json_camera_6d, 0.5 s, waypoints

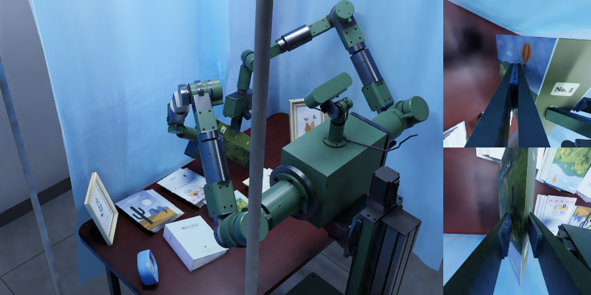R 47 -56 2186, -16 90 41, -51 28 -81, 21. L -12 -21 2217, 49 13 86, 39 -92 -8, 0. Camera 1496, 0 -78 -63
{"right": {"position": [0.047, -0.056, 2.186], "rotation": [0.845, 0.339, -0.414, -0.510, 0.277, -0.814], "gripper": 0.021}, "left": {"position": [-0.012, -0.021, 2.217], "rotation": [-0.781, -0.378, 0.498, 0.391, -0.917, -0.083], "gripper": 0.000}}

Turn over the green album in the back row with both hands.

{"right": {"position": [0.060, -0.058, 2.208], "rotation": [0.843, 0.343, -0.415, -0.417, -0.071, -0.906], "gripper": 0.000}, "left": {"position": [-0.019, 0.000, 2.199], "rotation": [-0.784, -0.380, 0.490, 0.436, -0.900, 0.000], "gripper": 0.000}}
